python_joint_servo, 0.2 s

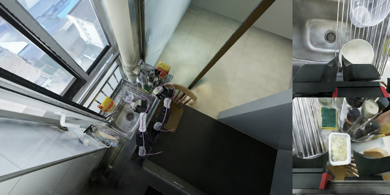R joints -83 107 62 -10 -46 -61, 152 -539 56, 76 -30 -57, -22 -95 21, 86. L joints -63 120 94 -46 -34 -64, 272 -237 71, 62 3 -79, 11 -99 5, 12. Camera 60 -47 1349, 15 -27 -95, -88 -48 0
right.servo_j([-1.443, 1.861, 1.078, -0.183, -0.800, -1.068])
right.gripper.move(0.086)
left.servo_j([-1.091, 2.093, 1.636, -0.796, -0.594, -1.115])
left.gripper.move(0.012)

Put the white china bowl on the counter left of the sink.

right.servo_j([-1.461, 1.947, 1.177, -0.298, -0.854, -1.054])
right.gripper.move(0.087)
left.servo_j([-1.089, 2.095, 1.634, -0.795, -0.599, -1.111])
left.gripper.move(0.000)
